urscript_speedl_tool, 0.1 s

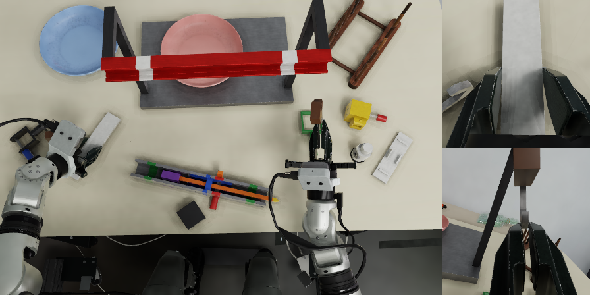R 179 655 232, -1 -28 96, 92 -38 -10, 6. L -285 809 243, 37 70 61, 86 0 -51, 34. Camera 830, 0 96 28, 100 0 0

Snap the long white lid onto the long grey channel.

speedl(in_tool([0.152, -0.158, 0.079, -0.03, 0.53, 1.01]), a=5) # right
rq_move(255) # right
speedl(in_tool([0.000, 0.000, 0.000, 0.00, 0.00, 0.00]), a=5) # left
rq_move(255) # left
